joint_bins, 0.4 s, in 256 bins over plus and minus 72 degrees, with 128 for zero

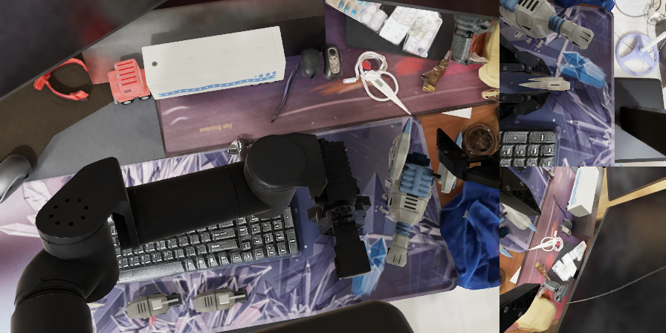R joints 26 -12 -31 -155 -4 71 43, 373 -327 201, 78 24 -58, 29 -96 -1, 108. L joints -60 8 -95 -88 -25 -7 -73, 249 -139 19, -20 -15 -97, -4 99 -15, 29. Camera 167 36 1088, 19 -3 -98, -17 -99 0

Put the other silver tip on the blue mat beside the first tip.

128 128 128 128 128 128 128 255 125 132 133 115 132 134 119 69
